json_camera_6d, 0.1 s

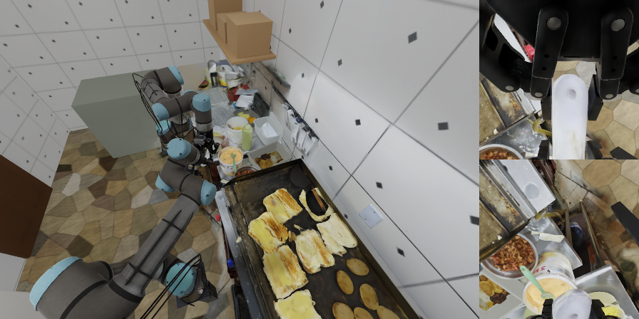R -182 13 957, 11 17 98, -97 -18 14, 34. L -171 -19 990, -4 75 66, -98 -17 13, 37. Camera 1232, 0 -63 -78
{"right": {"position": [-0.182, 0.013, 0.957], "rotation": [-0.204, 0.968, -0.144, -0.973, -0.184, 0.142], "gripper": 0.034}, "left": {"position": [-0.171, -0.019, 0.990], "rotation": [-0.214, 0.641, -0.737, -0.976, -0.171, 0.134], "gripper": 0.037}}

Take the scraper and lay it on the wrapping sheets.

{"right": {"position": [-0.182, 0.013, 0.957], "rotation": [-0.203, 0.969, -0.144, -0.973, -0.183, 0.142], "gripper": 0.000}, "left": {"position": [-0.171, -0.019, 0.990], "rotation": [-0.214, 0.641, -0.737, -0.976, -0.170, 0.136], "gripper": 0.000}}
